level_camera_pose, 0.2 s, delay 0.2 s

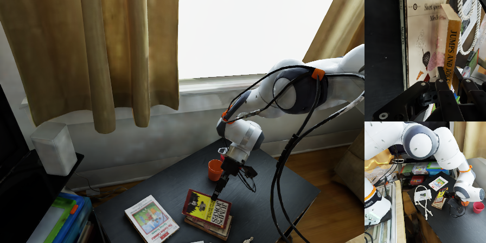R 181 784 541, -46 62 -63, -23 -77 -59, 15. Camera 872, 4 60 80, 100 -6 0
R545696385454562437477423441015

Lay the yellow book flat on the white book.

R519684378439563452461423449000
